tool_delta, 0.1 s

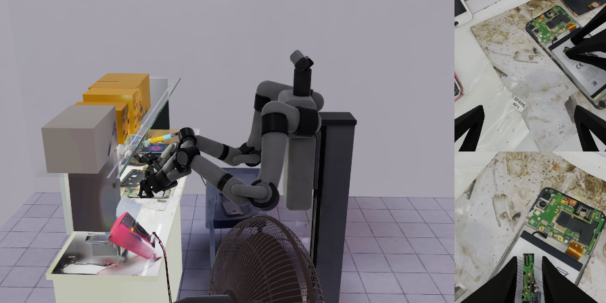R -306 782 1727, -58 75 -32, -48 1 88, 23. L -271 739 1613, -56 70 44, 62 0 79, 83. Base. Camera 810, 0 34 94, 100 0 0

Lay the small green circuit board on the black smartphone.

R500500500500500500506 L500500500500500500501 B500500500
